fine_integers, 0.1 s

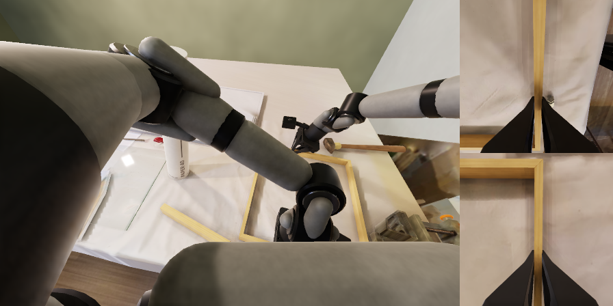R 543 -181 18, 11 39 -91, 96 -28 -1, 9. L 210 -76 24, 0 0 -100, -96 29 0, 9. Base. Camera 62 58 495, 70 -1 -71, 0 -100 1
54302,-18115,1769,-22839,-17023,-4763,890,20984,-7579,2428,18709,-25226,49,859,0,0,0

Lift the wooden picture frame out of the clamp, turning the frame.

54343,-18031,1801,-22821,-17025,-4810,2956,21054,-7606,2409,18724,-25239,68,2978,-5,-1,1
